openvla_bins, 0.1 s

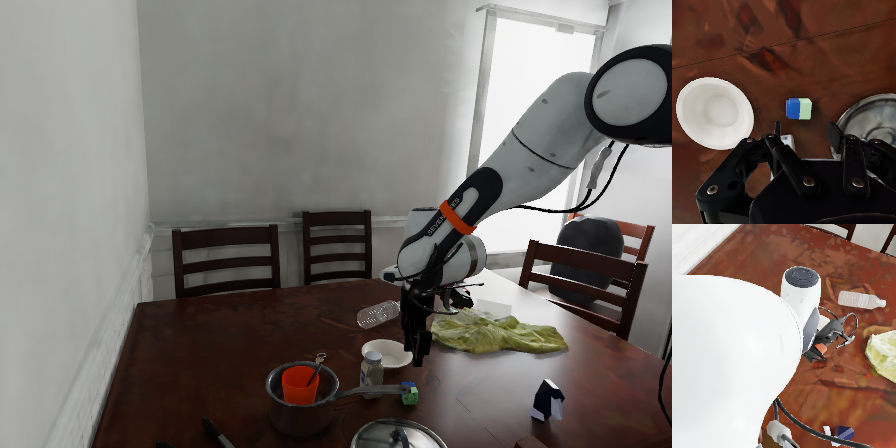R 178 305 897, -2 97 24, 12 24 -96, 60. Camera 602, 5 -97 -22

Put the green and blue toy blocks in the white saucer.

128 130 128 128 128 128 174
